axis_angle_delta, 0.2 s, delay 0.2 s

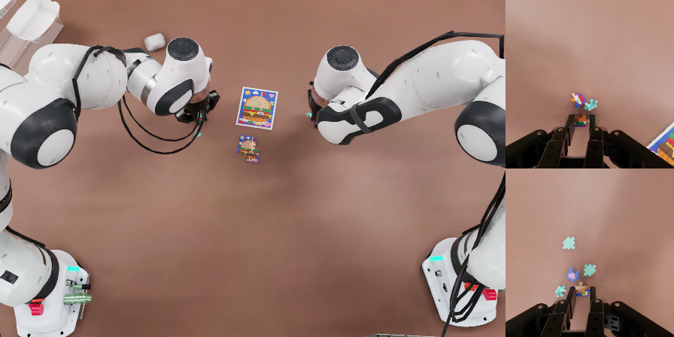R 417 -187 29, 5 1 -100, -94 -33 -5, 23. L 438 146 24, 0 0 -100, 51 -86 0, 19. Camera -187 17 1302, 34 -1 -94, -3 -100 0

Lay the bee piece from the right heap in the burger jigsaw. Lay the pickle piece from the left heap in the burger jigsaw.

right position: -0.5 -0.2 -0.3; rotation: 0.71 0.70 0.02 0.5; gripper: 2.2
left position: -0.1 -0.1 -0.1; rotation: 0.32 0.55 0.77 0.1; gripper: 1.9
